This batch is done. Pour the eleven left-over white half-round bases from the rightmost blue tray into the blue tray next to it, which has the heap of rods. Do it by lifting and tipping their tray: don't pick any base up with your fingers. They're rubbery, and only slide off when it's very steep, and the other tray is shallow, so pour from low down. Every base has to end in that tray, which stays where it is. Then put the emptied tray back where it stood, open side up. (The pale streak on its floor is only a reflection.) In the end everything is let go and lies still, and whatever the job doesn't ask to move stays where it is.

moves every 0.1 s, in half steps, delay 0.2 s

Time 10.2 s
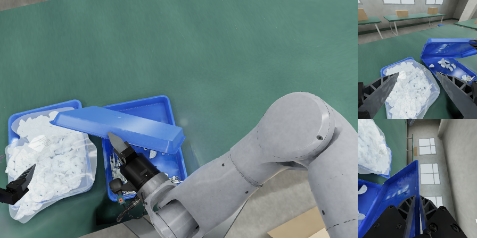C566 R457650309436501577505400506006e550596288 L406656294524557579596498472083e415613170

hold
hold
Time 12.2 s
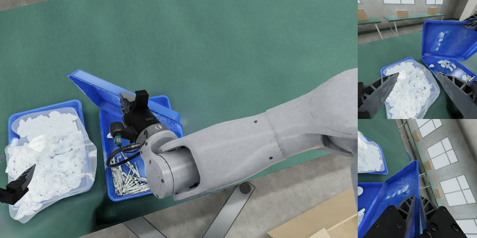C566 R468640337451530582529417548006e569584290 L406656294524557579596498472083e415613170

R603510580461526526495
R607516574465524531495
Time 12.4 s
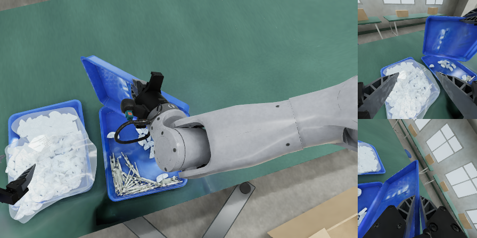C566 R474640343453536581538426555006e575583289 L406656294524557579596498472083e415613170

R618532560465524531495
R627540553465526531495
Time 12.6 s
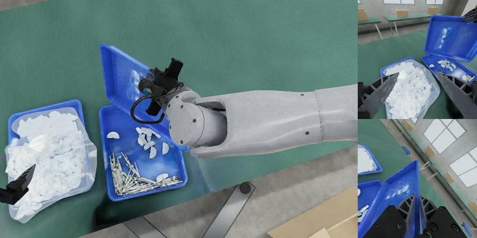C566 R486642352456544578552442562006e586583287 L406656294524557579596498472083e415613170

R629548539466524533495
R630552533468524533495
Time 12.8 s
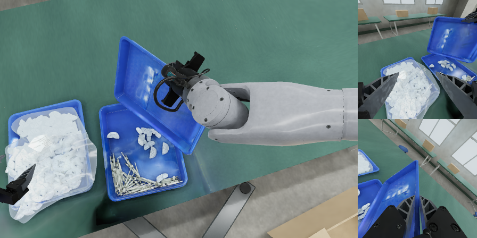C566 R498646356457550575563457564006e594584283 L406656294524557579596498472083e415613170

R633558520468524533495
R634554512472522534495
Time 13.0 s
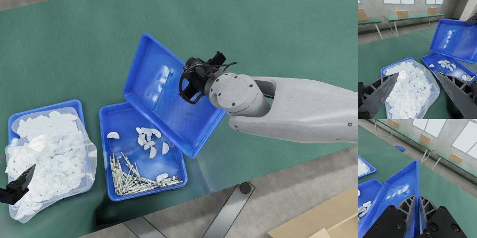C566 R507650359457553573570469564006e600586279 L406656294524557579596498472083e415613170

R633558502472522534495
R632562495474524534495
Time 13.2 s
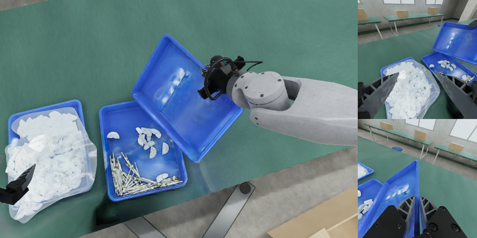C566 R520656360455555570578485561006e607587274 L406656294524557579596498472083e415613170

R624566486476522537495
R621572477476522537495
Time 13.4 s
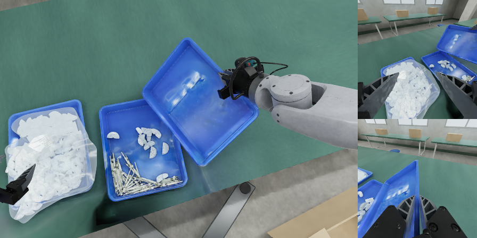C566 R536664360453556568584506554006e614590267 L406656294524557579596498472083e415613170

R616574470478522535495
R607574465480522535495
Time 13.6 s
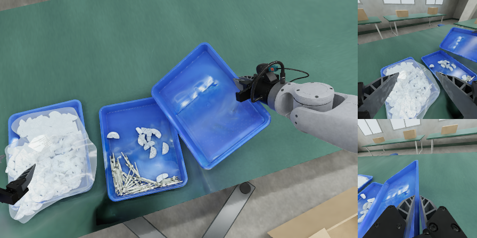C566 R548671358450556566586522546006e618592262 L406656294524557579596498472083e415613170

R594578461482520534495
R581578461485518532495
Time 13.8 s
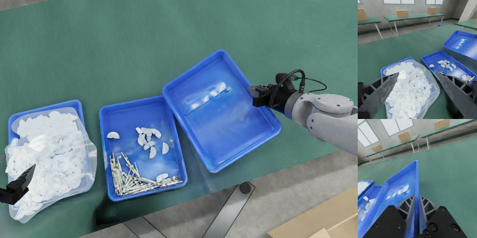C566 R556676355448554566585533540006e620594259 L406656294524557579596498472083e415613170

R559580463488514526495
R542580468490512523495
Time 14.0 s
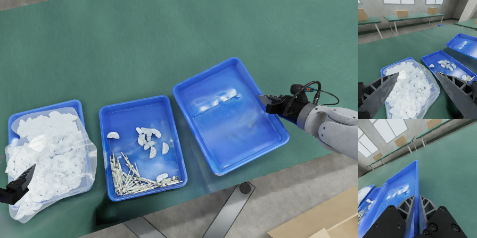C566 R567685350445551567582549530006e621597256 L406656294524557579596498472083e415613170

R513578480496506513495
R500578490499502506495
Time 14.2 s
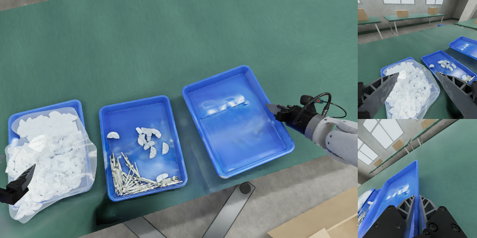C566 R572693347445548568579557524006e619602256 L406656294524557579596498472083e415613170

R488560496
R488546498
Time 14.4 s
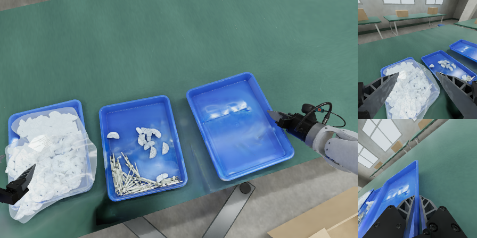C566 R574701346445548568578558523006e616607257 L406656294524557579596498472083e415613170

R489528502
R489518502
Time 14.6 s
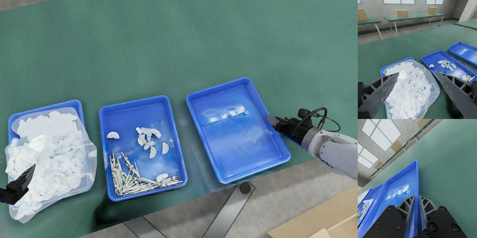C566 R574706346445548568578558523006e613611259 L406656294524557579596498472083e415613170

R490508500
R492506499
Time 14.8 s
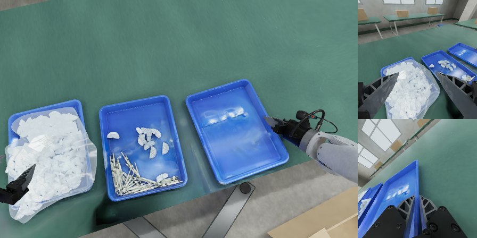C566 R574708346444548568578558523006e611613259 L406656294524557579596498472083e415613170

R492502501
R492500501
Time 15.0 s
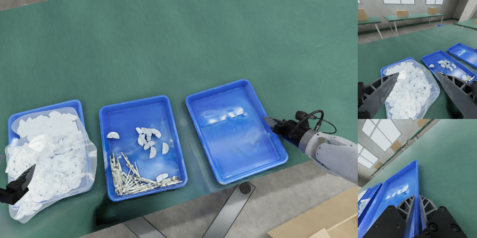C566 R574709346445548568578558523006e611614259 L406656294524557579596498472083e415613170

R492500501
R492500499
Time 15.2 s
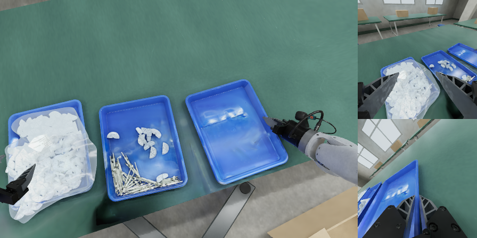C566 R574709346445548568578558523006e611614259 L406656294524557579596498472083e415613170

R492498499
R492498499
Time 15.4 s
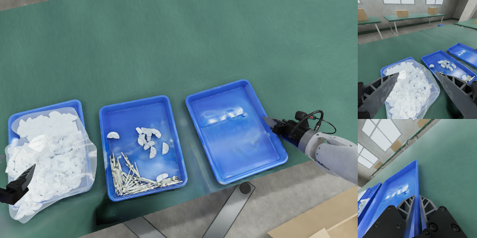C566 R574709346444547568578558523006e610614259 L406656294524557579596498472083e415613170

R496498501
hold
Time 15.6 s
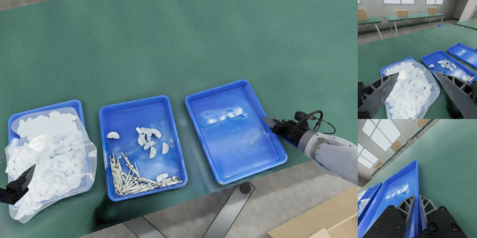C566 R573709346444547568578559523006e610614259 L406656294524557579596498472083e415613170

R498500500500500500519
R500500500500500500519
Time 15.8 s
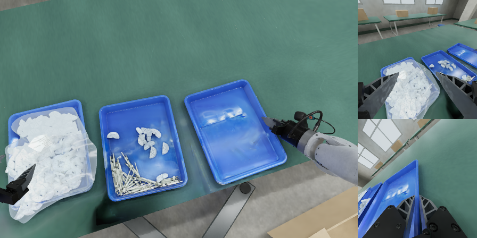C566 R573709346444547568577559523006e610614259 L406656294524557579596498472083e415613170

R500500500500500500513
hold
